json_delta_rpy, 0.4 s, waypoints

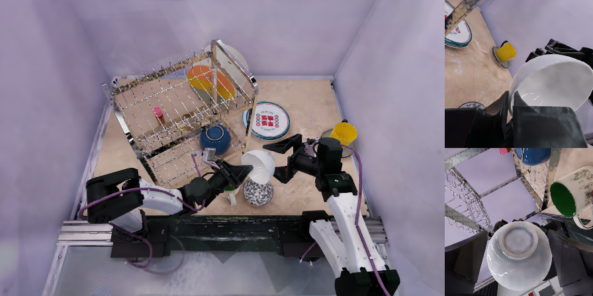R 197 -149 231, 56 72 -40, -45 -14 -88, 87. L 179 -80 203, 72 -69 9, -45 -36 82, 7. Camera -172 8 955, 49 0 -87, 0 -100 0

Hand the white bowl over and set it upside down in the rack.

{"right": {"position": {"x": 1.2, "y": -0.2, "z": -4.1}, "rotation": {"roll": -0.6, "pitch": 0.4, "yaw": -0.6}, "grip": 0.53}, "left": {"grip": 0.00}}
